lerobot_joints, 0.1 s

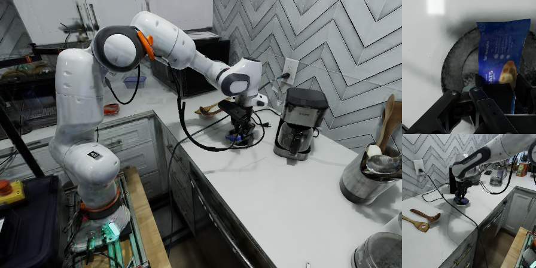R joints 30 17 -30 -108 11 123 -11, 610 25 41, -3 1 -100, -8 100 1, 41. Camera 121 -558 579, 36 73 -58, 89 -45 -2
{"j1.pos": 30.0, "j2.pos": 17.4, "j3.pos": -30.1, "j4.pos": -108.4, "j5.pos": 11.0, "j6.pos": 123.1, "j7.pos": -10.5, "grip.pos": 47}

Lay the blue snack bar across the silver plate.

{"j1.pos": 30.6, "j2.pos": 17.6, "j3.pos": -30.3, "j4.pos": -108.7, "j5.pos": 11.2, "j6.pos": 125.1, "j7.pos": -8.3, "grip.pos": 35}
